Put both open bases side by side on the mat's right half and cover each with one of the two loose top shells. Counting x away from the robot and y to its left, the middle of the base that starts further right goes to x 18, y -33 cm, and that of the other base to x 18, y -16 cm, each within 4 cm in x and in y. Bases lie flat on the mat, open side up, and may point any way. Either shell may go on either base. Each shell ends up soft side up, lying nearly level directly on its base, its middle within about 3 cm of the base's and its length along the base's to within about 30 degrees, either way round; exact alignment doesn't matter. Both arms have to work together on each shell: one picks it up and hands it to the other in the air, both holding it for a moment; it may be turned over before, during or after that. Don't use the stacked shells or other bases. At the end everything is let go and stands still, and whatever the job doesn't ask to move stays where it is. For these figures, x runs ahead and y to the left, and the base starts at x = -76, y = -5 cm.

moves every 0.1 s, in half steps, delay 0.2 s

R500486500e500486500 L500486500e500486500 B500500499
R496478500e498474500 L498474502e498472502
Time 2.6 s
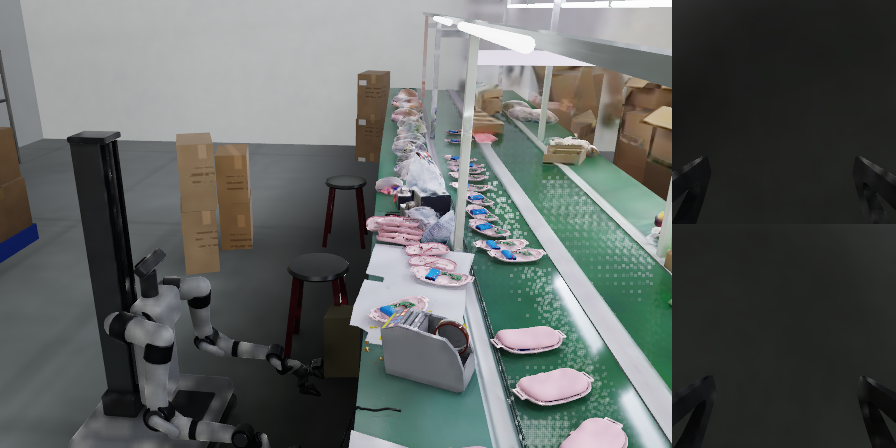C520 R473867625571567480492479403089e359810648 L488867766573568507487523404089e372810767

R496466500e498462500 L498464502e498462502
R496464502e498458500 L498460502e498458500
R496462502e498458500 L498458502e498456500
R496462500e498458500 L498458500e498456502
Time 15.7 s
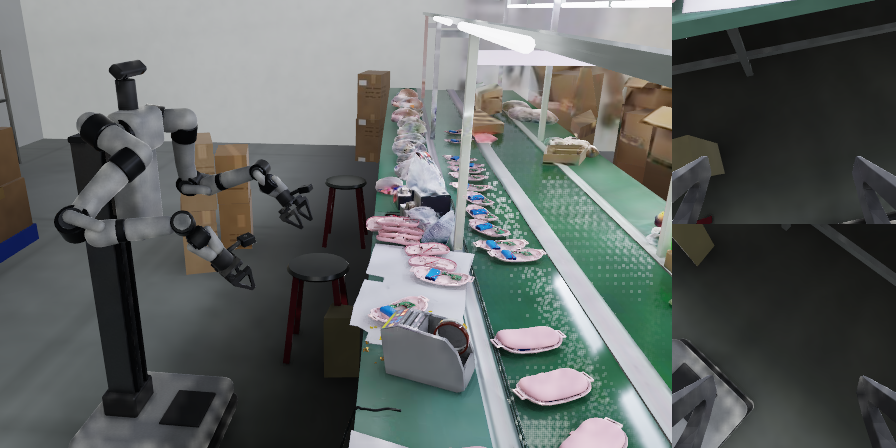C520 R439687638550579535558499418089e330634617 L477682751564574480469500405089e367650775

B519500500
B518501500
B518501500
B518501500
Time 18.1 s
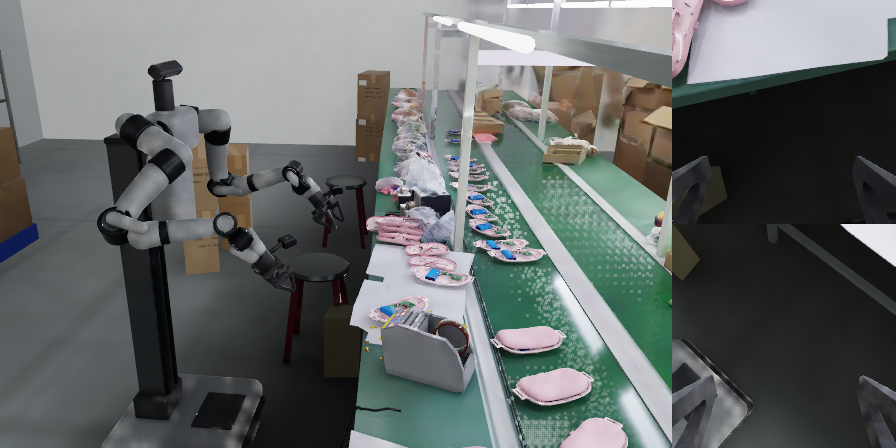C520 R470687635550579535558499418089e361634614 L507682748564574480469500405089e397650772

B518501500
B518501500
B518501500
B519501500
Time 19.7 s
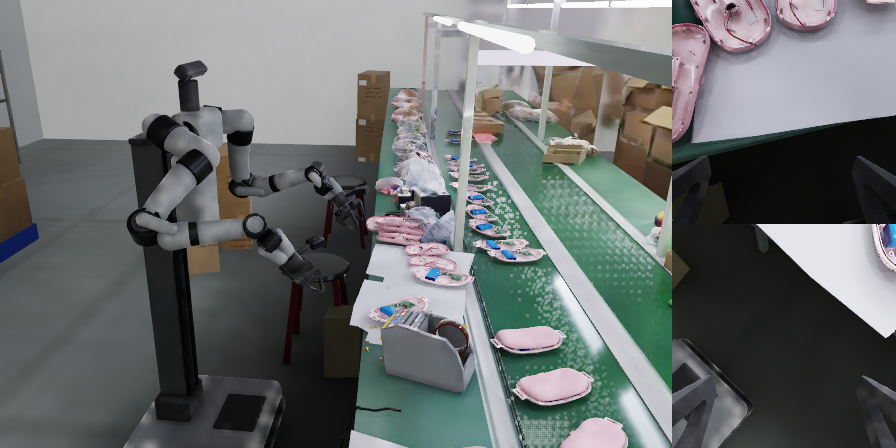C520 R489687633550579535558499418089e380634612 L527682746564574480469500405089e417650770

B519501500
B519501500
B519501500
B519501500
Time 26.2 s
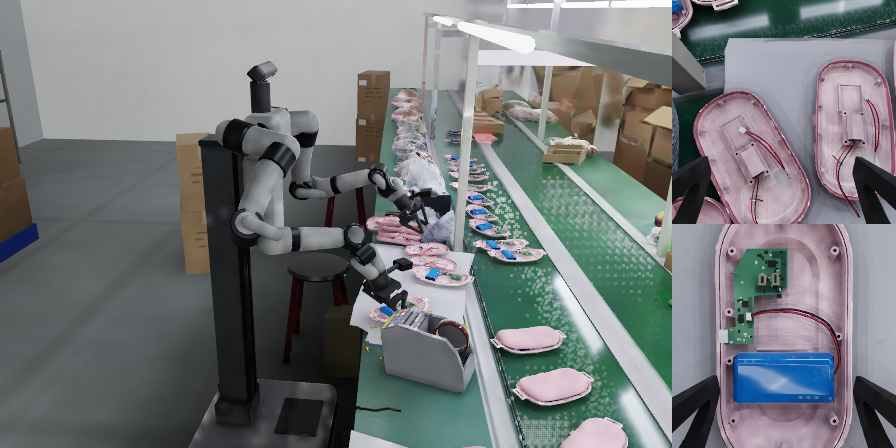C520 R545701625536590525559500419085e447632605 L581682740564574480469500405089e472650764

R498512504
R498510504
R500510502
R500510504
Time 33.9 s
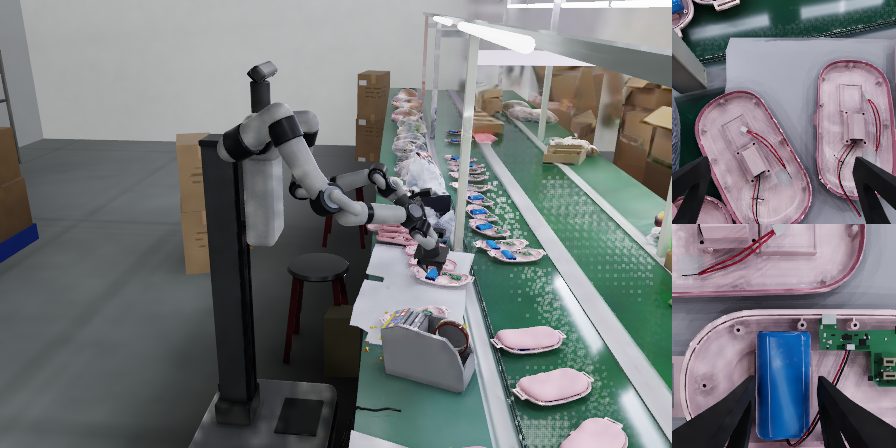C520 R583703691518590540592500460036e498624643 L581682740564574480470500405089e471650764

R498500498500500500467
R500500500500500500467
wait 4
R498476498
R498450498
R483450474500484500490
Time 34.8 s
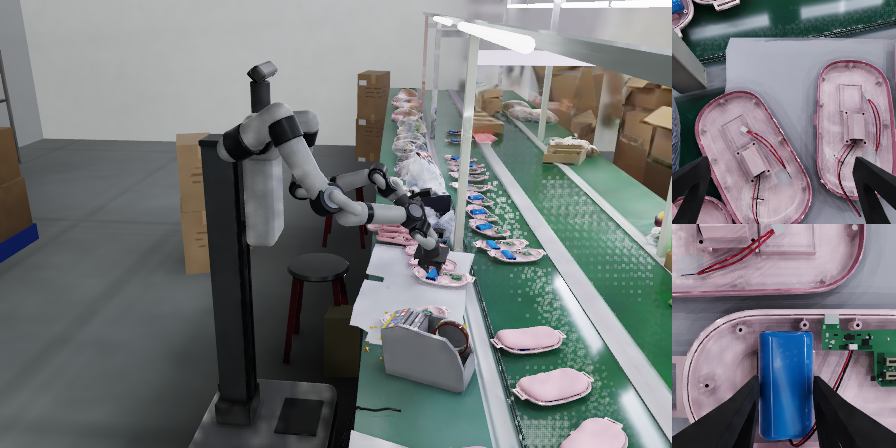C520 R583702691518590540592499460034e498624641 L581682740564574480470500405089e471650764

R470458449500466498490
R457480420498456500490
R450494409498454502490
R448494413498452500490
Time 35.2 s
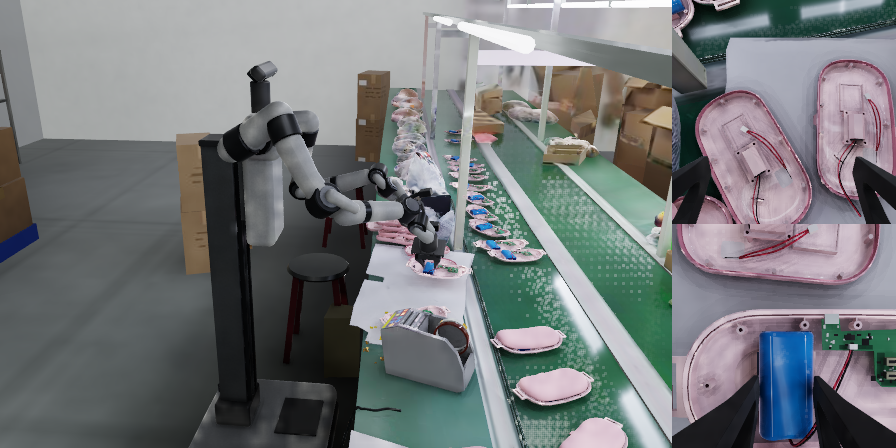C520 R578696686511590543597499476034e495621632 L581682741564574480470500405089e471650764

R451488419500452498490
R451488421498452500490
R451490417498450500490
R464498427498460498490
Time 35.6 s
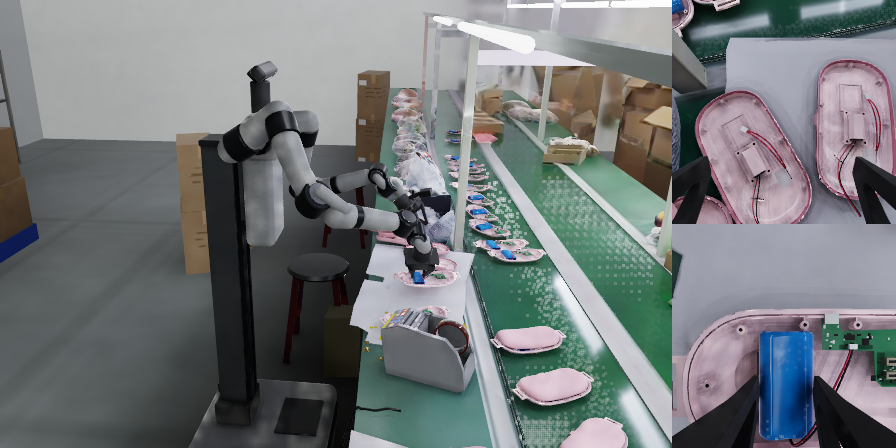C520 R565697669493590544599500516034e489616619 L581682741564574480470500405089e471650764

R473506440498472498490
R487518471498484500490
R499526492
R503522508
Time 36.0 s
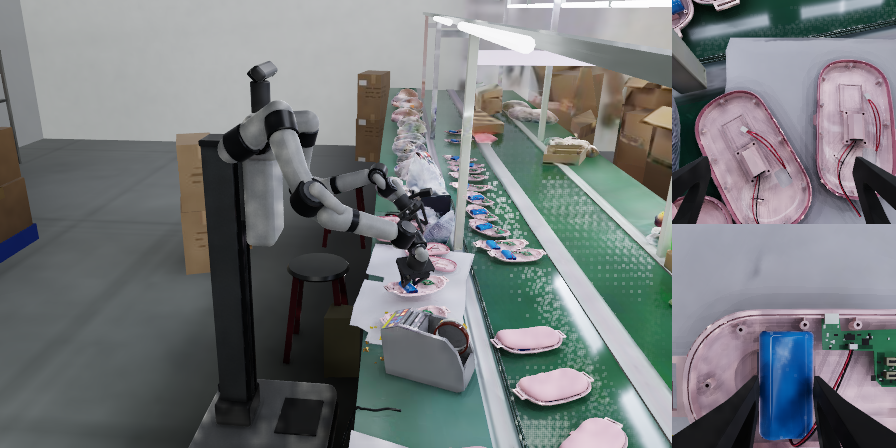C520 R559699656485590540593500537034e487615616 L581682740564574480470500405089e471650764

R501514512
R505500506
R505496506
R505496506500500498521
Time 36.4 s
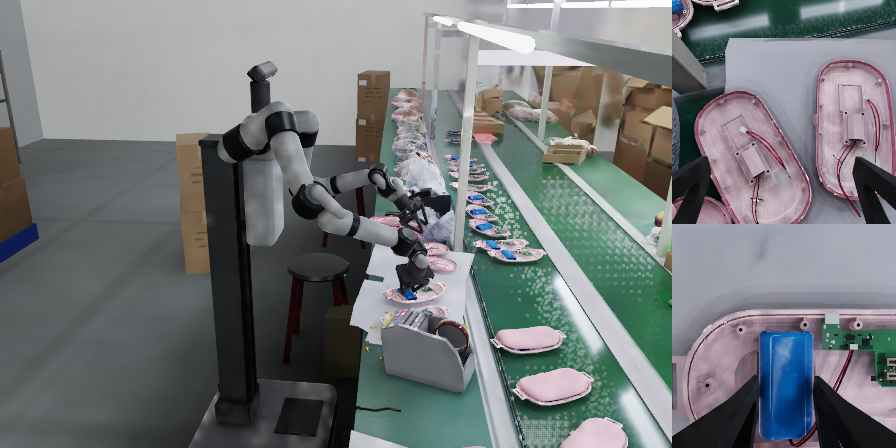C520 R558703656483590540593501537034e488616618 L581682740564574480469500405089e472650764

R504496504500500498521
R504496504500500498519
R502496504
R502496504
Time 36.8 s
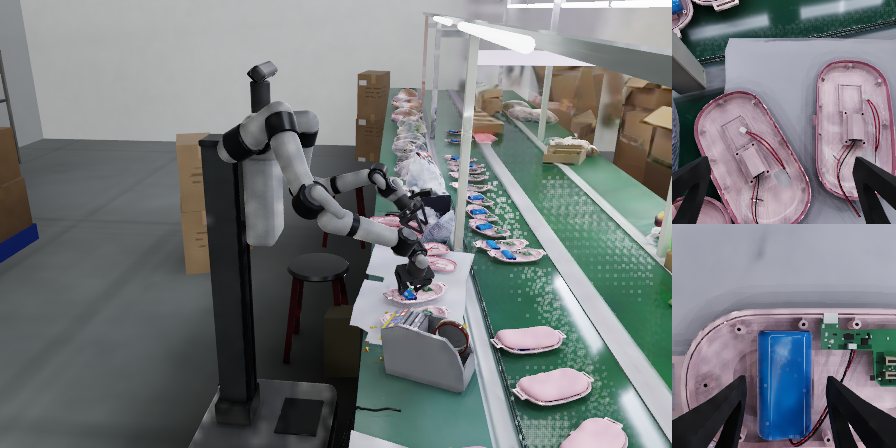C520 R558703656484590540593500537053e488617618 L581682740564574480469500405089e472650764

R502496502
hold
R502470500
R500444500500502500500
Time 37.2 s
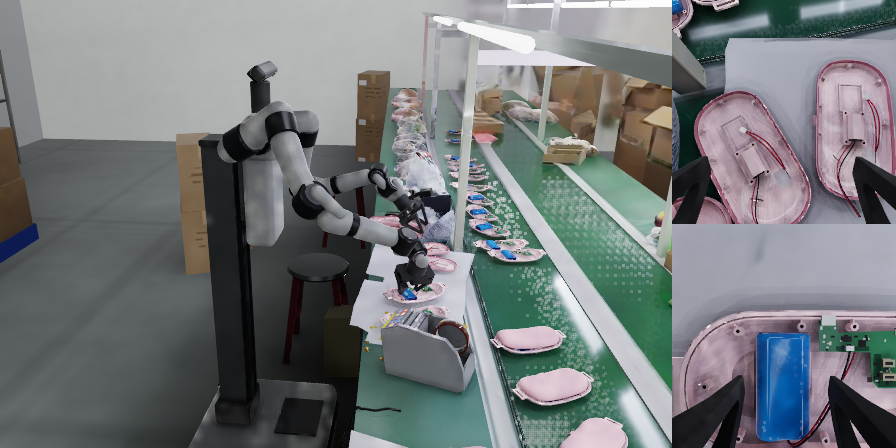C520 R559703657484590540593500538053e488616617 L581682740564574480469500405089e472650764

R502434496504522500537
R500442486506542499537
R492470485508554499523 L499508468502504504460
R489490487508556501505 L497518436505506508460
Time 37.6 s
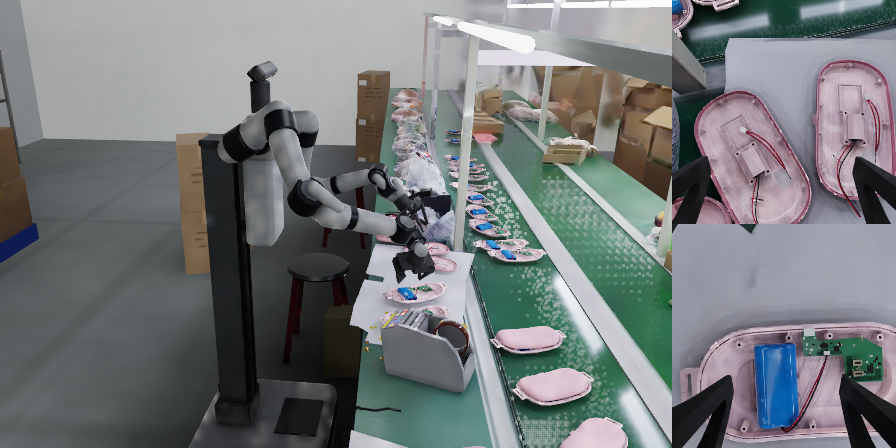C520 R559693659490589544596498528076e485613612 L581682740564574480469500405089e472650764

R483500494508556503500 L497530398505506513460
R483498496510556503500 L500534385506506515474
R487494495510556501500 L504534383505508513490
R489496493510556501500 L507534393505506512500
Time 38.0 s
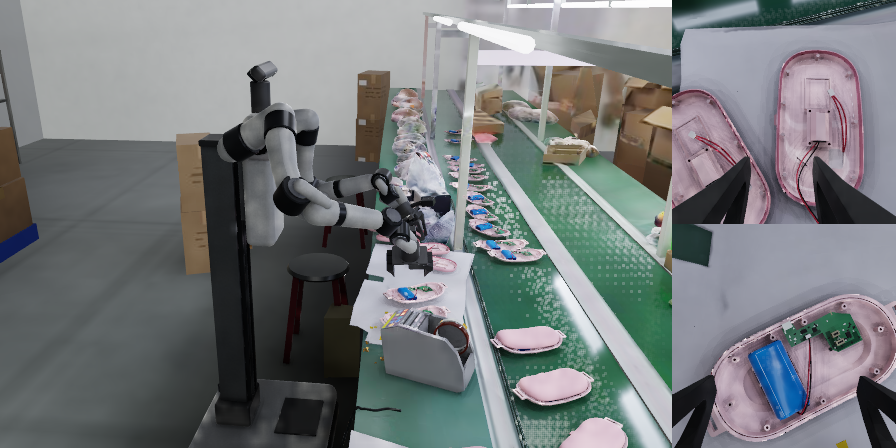C520 R559689658510586549599495488089e477610605 L580688726557579479466501406034e476650758

R489494493510556501500 L509540437505502506500
R489496495510556501500 L513542468
R488498497508546501500 L510526497
R488500499506538501500 L504508502
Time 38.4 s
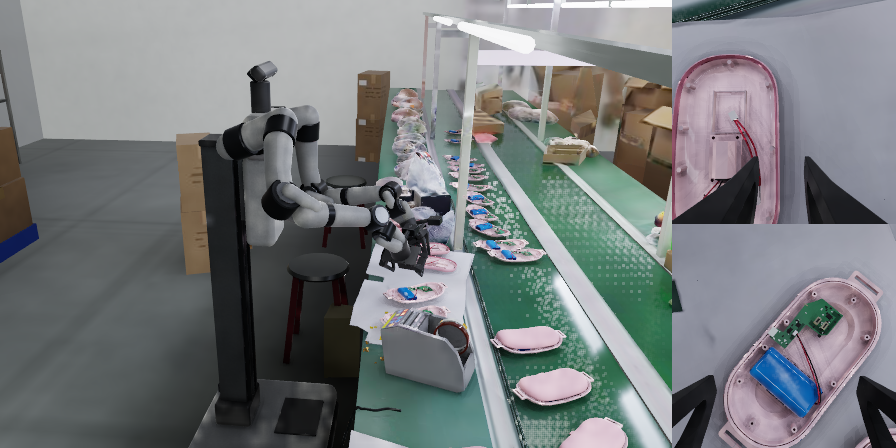C520 R558686658534582546583497444089e469612602 L581697706551583478461500408028e483649747

R492502499504520502500 L506492499
R494502499502506502500 L504492500
R496500498 L504494500
R498500498 L504494500
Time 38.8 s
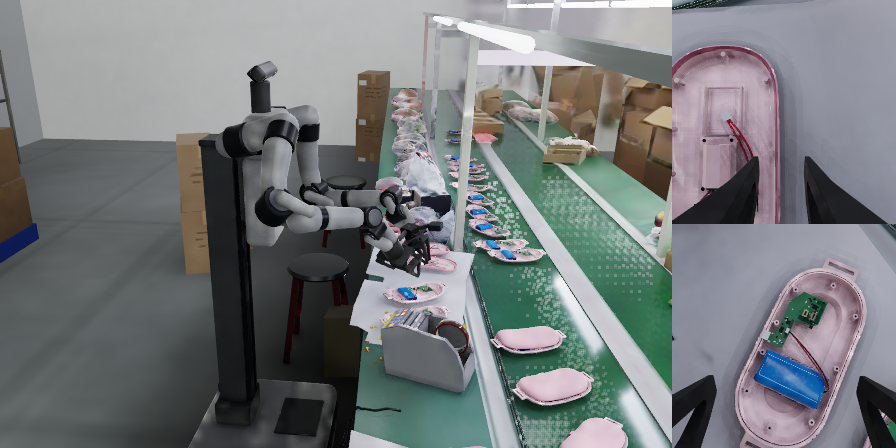C520 R557686658542581542573497432089e466616602 L581700707550584480462500408028e483649746

R496502498 L502496500
R496502496 L502496500
R498500498 L502496500
L502496500
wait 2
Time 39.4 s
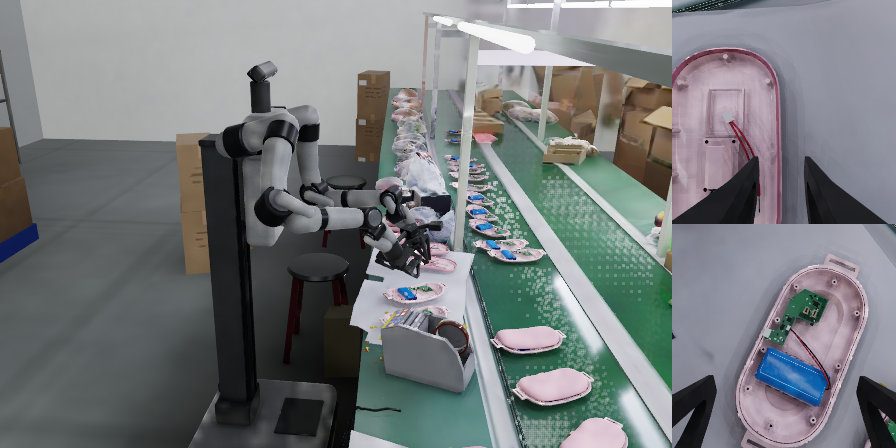C520 R557687657542581542572498431089e466616601 L581699707551584480462501408028e484649746

L506512501498500502500
L511524505498498504500
L504534504
L498536500
L496522498
L494510497
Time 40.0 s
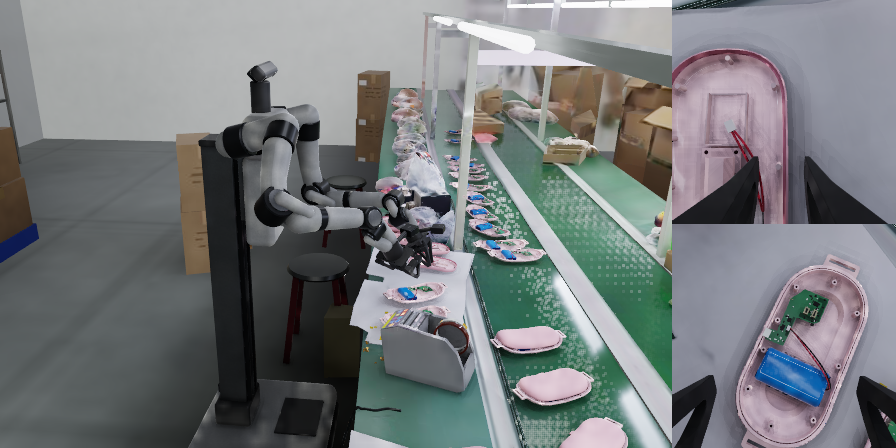C520 R557687657542581542572498431089e466616601 L583703708551584481463501407028e485649745

L496506496498502502472
L496506496498502502472
L496504498498500500487
L496506500
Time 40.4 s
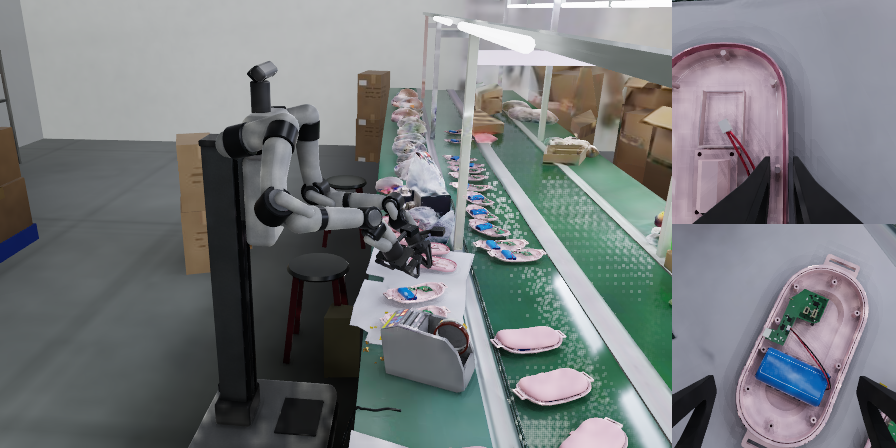C520 R557687657542581542572498431089e466616601 L583704708551584480463501407010e485649745

L496504498
L496502498
L498502498
L496502498
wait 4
R501494506515506506500 L498474496498500502496
R503488512528512513500 L497444492
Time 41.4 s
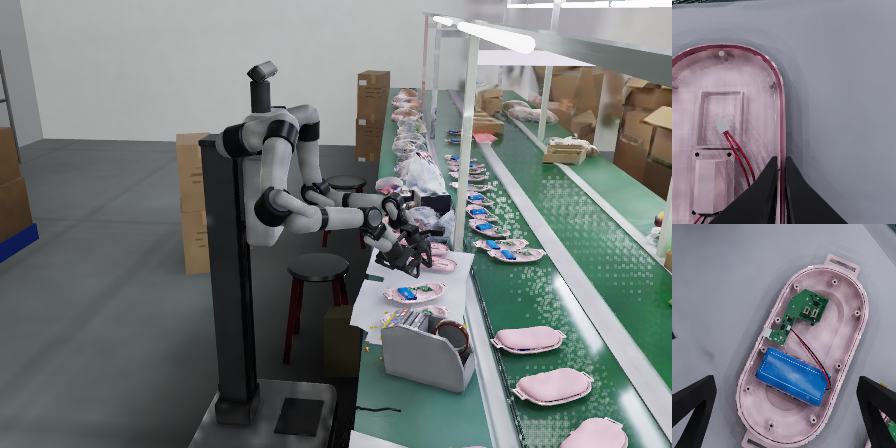C520 R557687657541581542572498431089e466616602 L583704708551584480463501407005e484649745

R505488511536518518500 L498426480477498507496
R502490522543518521500 L505420473456494507497
R500490522545520521500 L507432471449490510497
R500490522543520521500 L500448464445490512497
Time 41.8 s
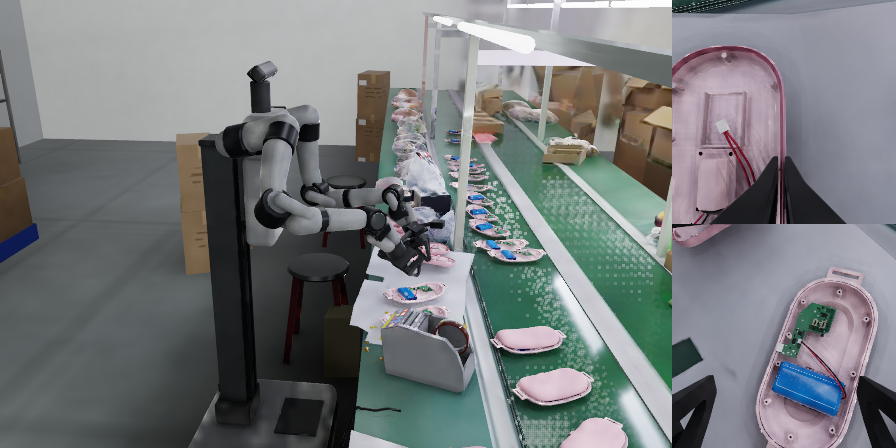C520 R558683659538575555565520427089e465618602 L582696705547583471464488408004e484649744

R500490520543520521500 L498454460443492512497
R504490520543520521500 L500450464445492512497
R504490520543520521500 L502448464443492510497
R502488522545520521500 L502448462443492510497
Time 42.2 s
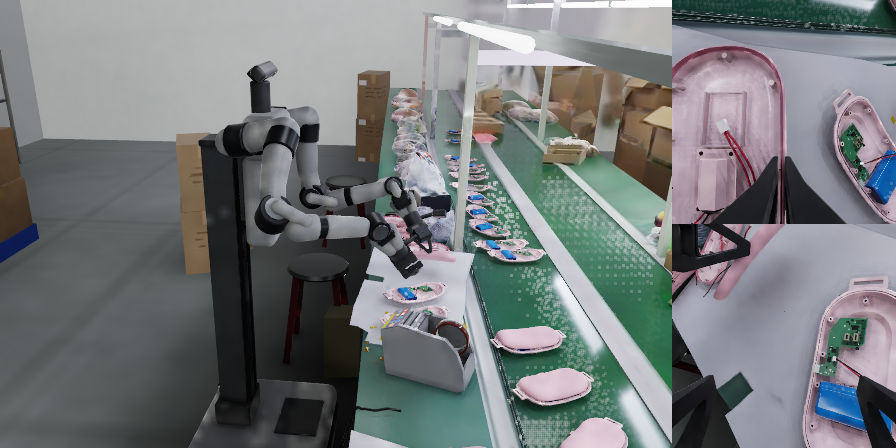C520 R559680664537558572546556431089e465623604 L581686698543568440475445420004e483651738

R502488522545520521500 L498452464443492512497
R502490520543520521500 L498452462443492514497
R504488520543520521500 L500450462443492512497
R506490519543522521500 L502448462441492513497e502492466
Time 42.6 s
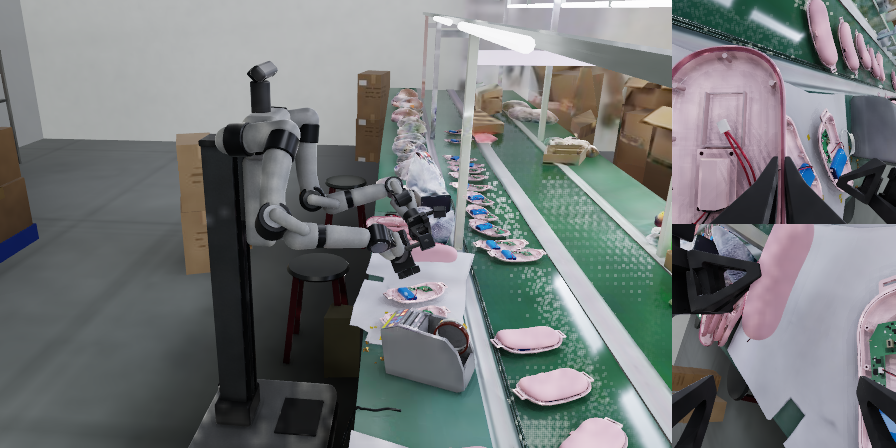C520 R560677667540541582530579446089e464628607 L581678692543545422484419444004e482651732

R506492517543522523500 L500450462441492513497e502492468
R502492520543520523500 L501458470447492514497
R502494516534516518500 L501460474453494511497
R501496512526514515500 L501460474460496506497
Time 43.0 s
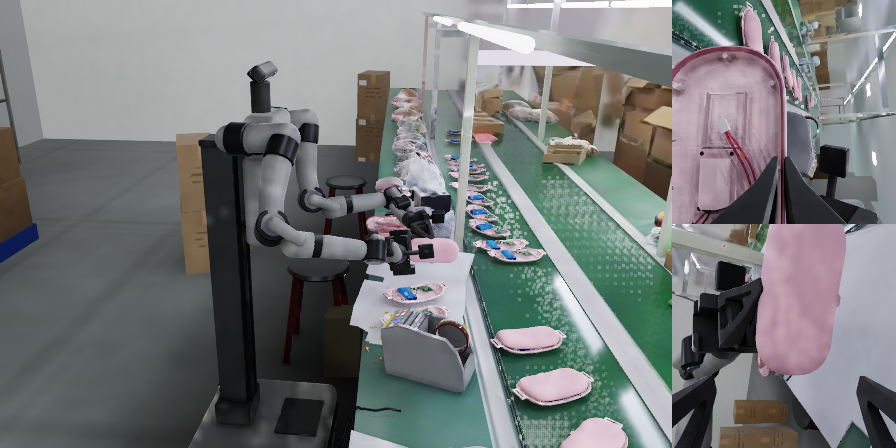C520 R562672672549518585508597475089e462635612 L580669685546511412497401486004e482650723

R503502506513508509500 L502470484478498502497
R500506502 L501482492492500501497
R502504498 L502490498e501500506
L502490500e499502508
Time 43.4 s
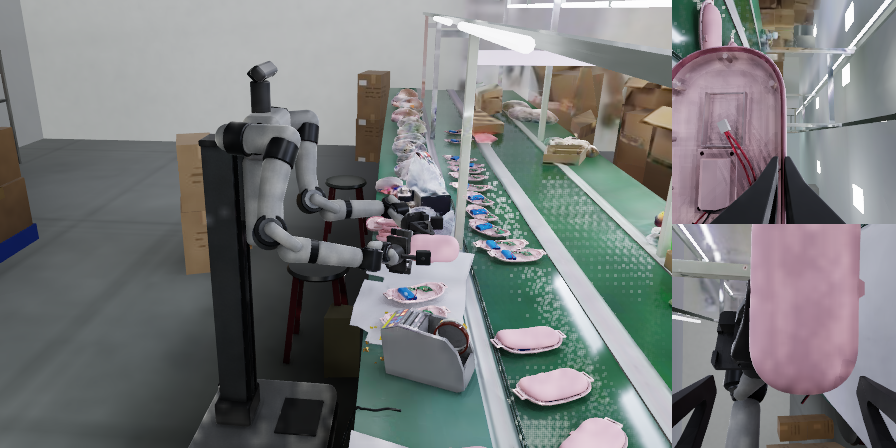C520 R562671673552511584500599487089e460638615 L580666681548497412500400504004e482649718

L502496502
L502498500
hold
hold
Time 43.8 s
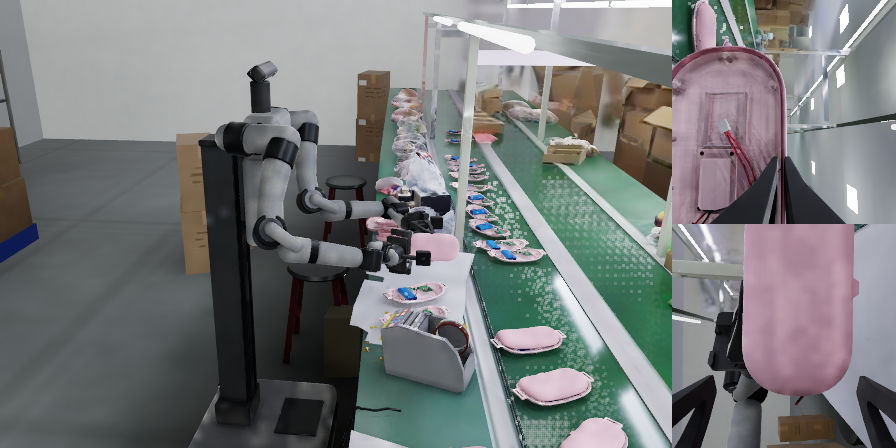C520 R562672673552511584500599487089e460638615 L580665681548495412501400506004e482649719

L502496500
L502494500
L502494500
hold
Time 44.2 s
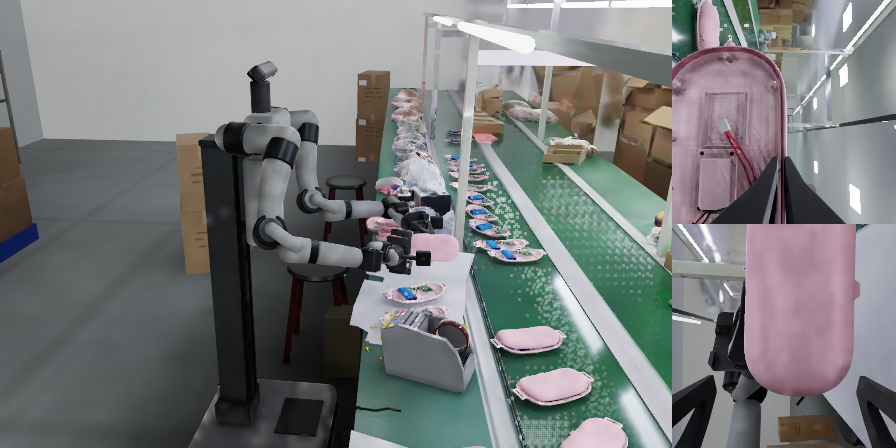C520 R562672673553511584500599487089e460638615 L580665681548496412501400505004e482649719

hold
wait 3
R502508516498502502500
R506516534
R507514542498500504500
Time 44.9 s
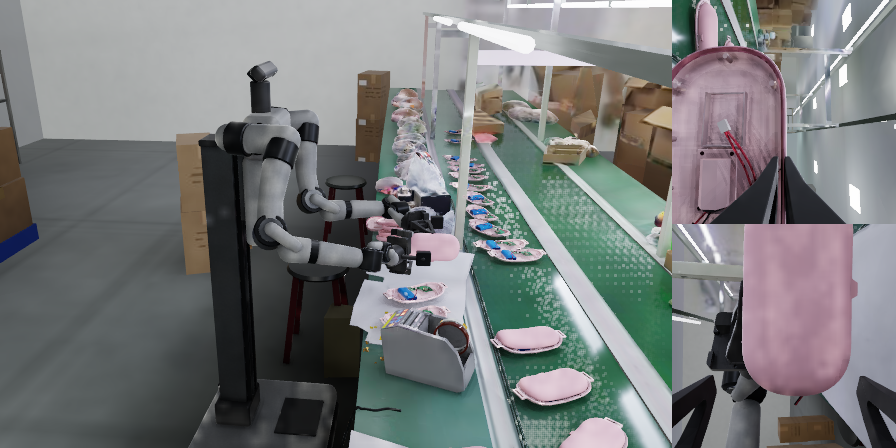C520 R563672673554512583500599486089e461639616 L580665681548496412501400505004e482649719

R508510535
R515504525
R517500522
R512496515
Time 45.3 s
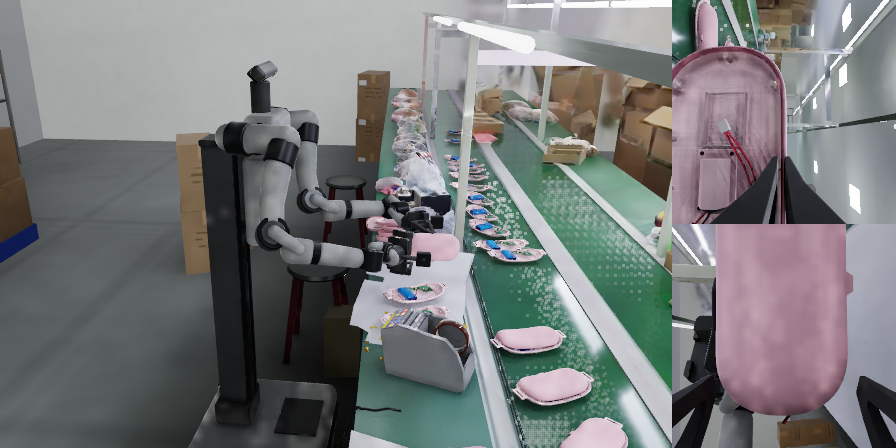C520 R564675679554513583497599486089e462641619 L580665681548496412501400505004e482649719

R505496506
R500498502498500500460
R500498502498500500460
R500498502498500500460
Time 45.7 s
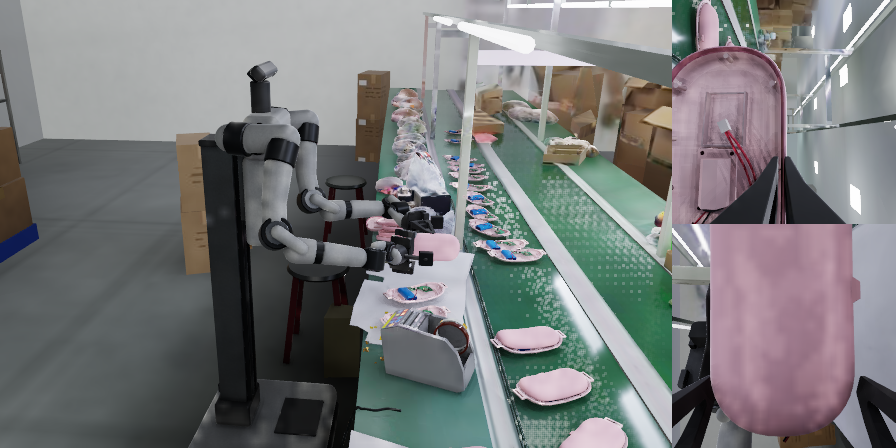C520 R566675682554513583498599486083e463641621 L580665681548497412501400504004e482649719

R500498502500500500460
R498500502500500500460
hold
hold
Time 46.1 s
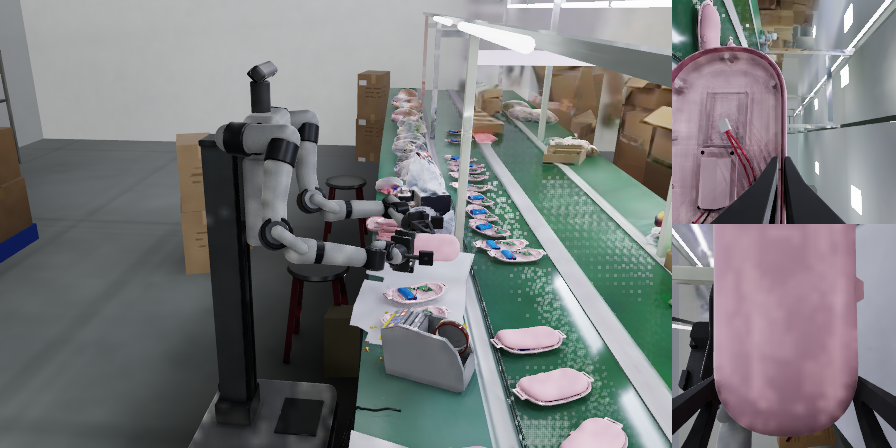C520 R566675682554513583498599486083e463641621 L580665681548497412501400504004e482649719

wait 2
L498498500500500500525
L500498500500500500525
L500502500500500500518
R500496500
R502496500
R502496500
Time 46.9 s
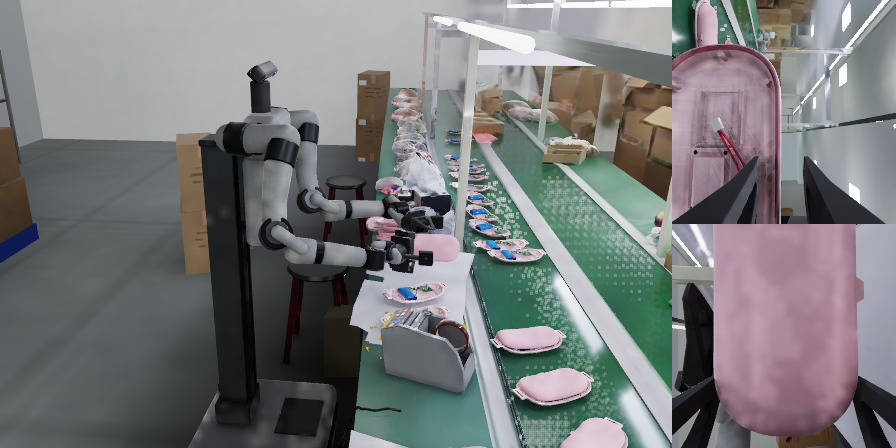C520 R566676682554514583498599485083e463641620 L580664681547496412500400505027e482649720

hold
R495496472496498500490 L504508532504498500500
R492496447490496499490 L507514562508498501500
R487506419469492495490 L509526582530496503500
R483510415455486491490 L507536578551494504500
R479512416447484490490 L506536572563492505500
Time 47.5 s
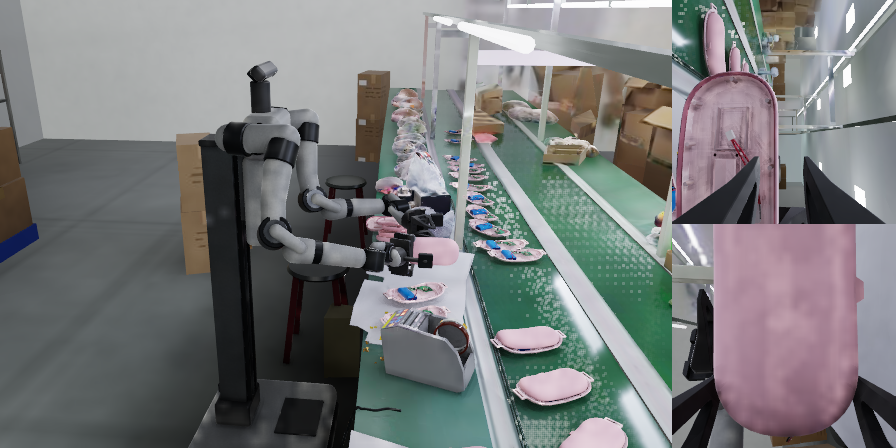C520 R564677675553519583498598479083e463639617 L581666688549501413501400500027e483649722

R479514416447484490490 L505536568563492505500e492506521
R477516416447484492490 L505540566563492505500e493508525
R478518414447486492490 L505540568563492505500
R478516414447486492490 L506540572565490505500
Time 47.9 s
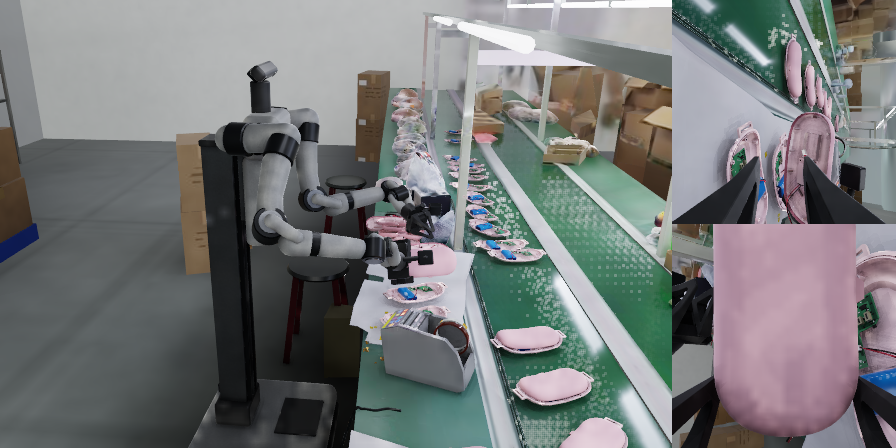C520 R559681659546546576508583445083e461630608 L583674703553537424505409459027e483650725

R479516416447484492490 L506538570565490505500
R480516414445484492490 L506536570563490505500
R480514414445486492490 L504538574563490505500e500500500
R479516416447486490490 L504536576565490505500e500498496
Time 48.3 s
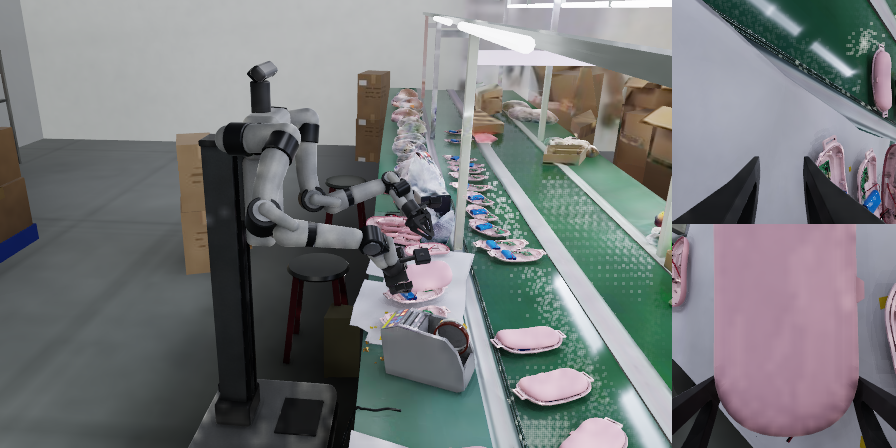C520 R554687639542572556521552417083e458621600 L584683717555571455512440421027e483651729

R479518416447486490490 L507530566561490503500
R473524418447486494490 L509536561561492503500
R473526422449486494490 L506548572563490507500
R484528449467490496490 L505552550541492506500
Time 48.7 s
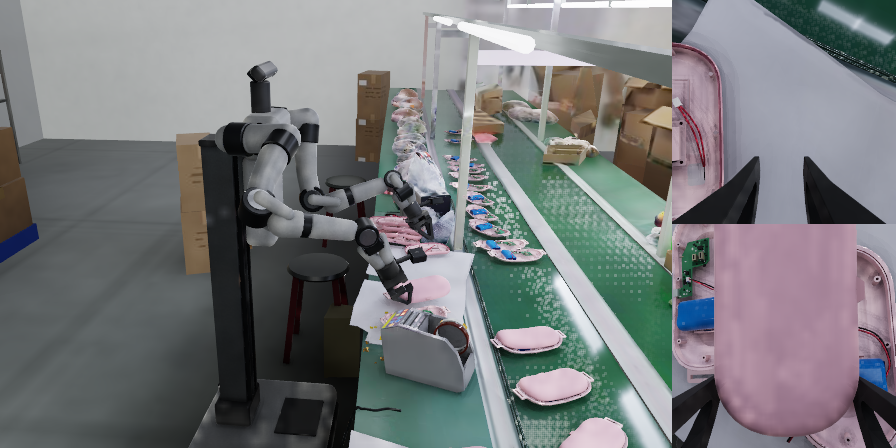C520 R551689624543584532532519407083e455614596 L586688730555583489518475405027e483651729

R491534475486496498490 L508552517516498502500
R498522496 L508526503
R498510502 L502504502e502496484
L502496504e500496484
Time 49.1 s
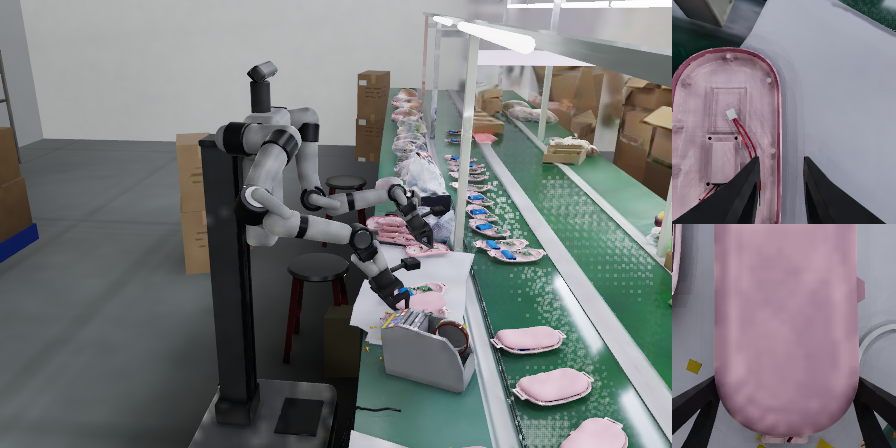C520 R548695614544588517537499407083e454613595 L587699737552584511522499403027e484650729

L502496496
L496502500
L496502502
L496502502
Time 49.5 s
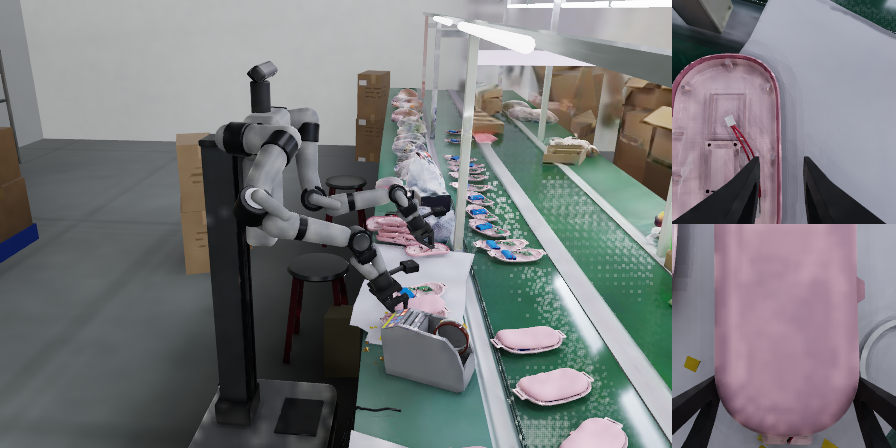C520 R548696615544588517537499407083e453614596 L588698737553584513521501402027e484650727

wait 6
R500512498
R500524498
R498524500
R498518504 Le501494474
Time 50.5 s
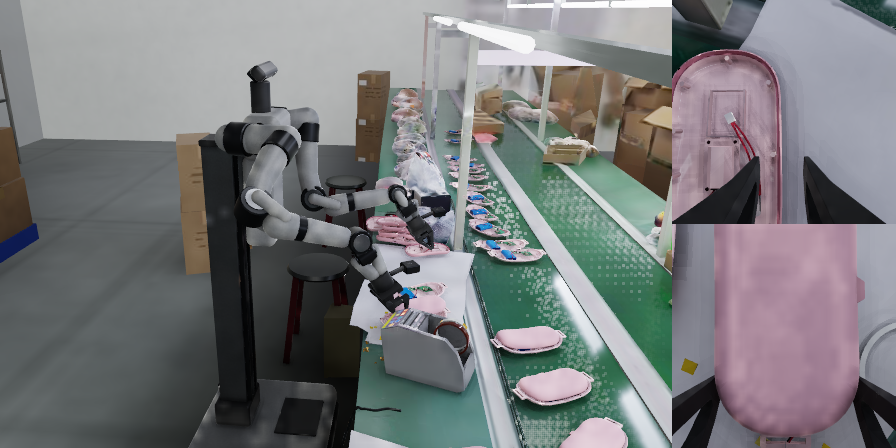C520 R548698614544588517537499407083e454614596 L588699738553584512522501402027e484650727

R498512504 L500512502e501492470
R496510502 L502526496
R496508502 L502534502498500500500
R496508500 L501536508
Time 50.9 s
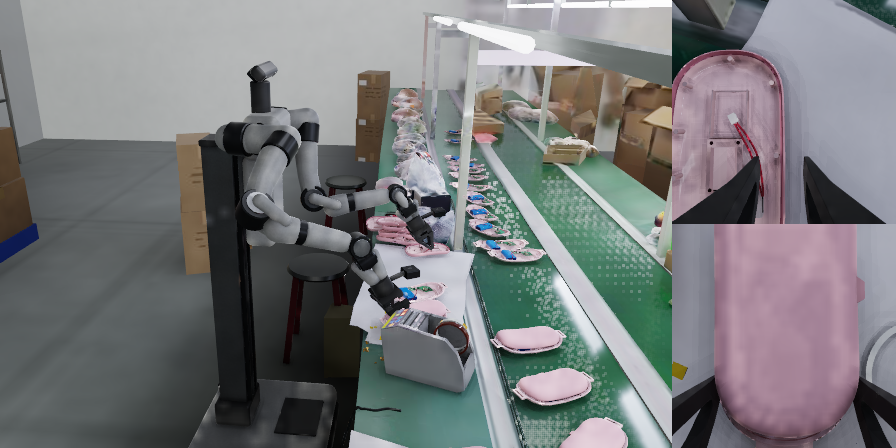C520 R549701614545588517537499407083e454617597 L588700738553584512522501402027e484649724

R496506500 L502518504e502494482
R496504500 L504502500e502494482
R496502502500500502514 L504498498500500498473
R496502502500500502509 L504498498500500498473
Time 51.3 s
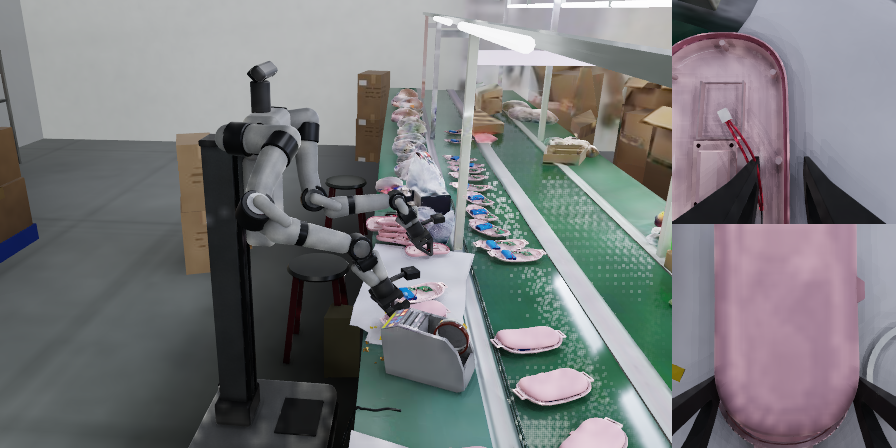C520 R549701614545588517537499407083e454617597 L588705739552584512522501403027e484649723

R496502500500500502508 L502498498500500498487
hold
hold
hold
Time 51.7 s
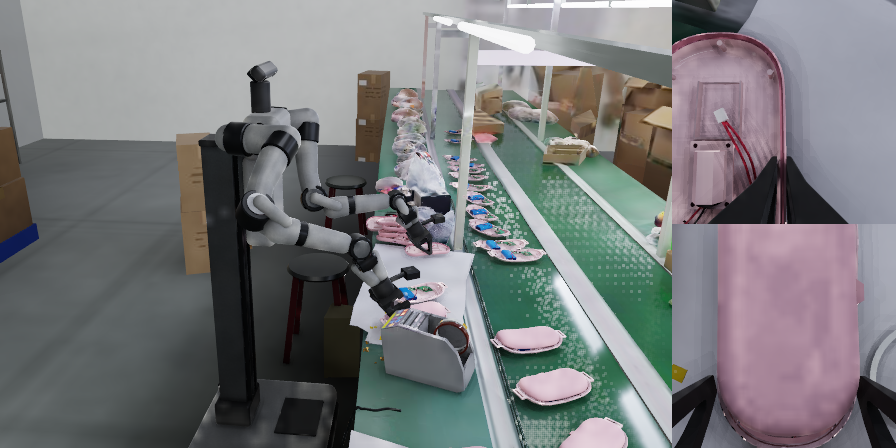C520 R549701615545588517537499407089e454617598 L588705739553584512522500403005e484648722

hold
hold
hold
hold
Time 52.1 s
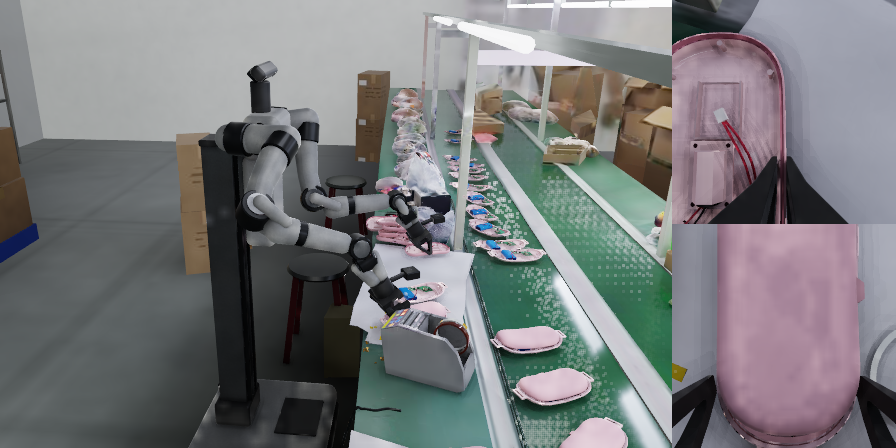C520 R549702615544588517537499407089e454617598 L588705739553584513523501403005e484648722

hold
R490478497 L501472494498500500496
R479458494 L501442490496500500496
R480432504508504501500 L496426464478504498496
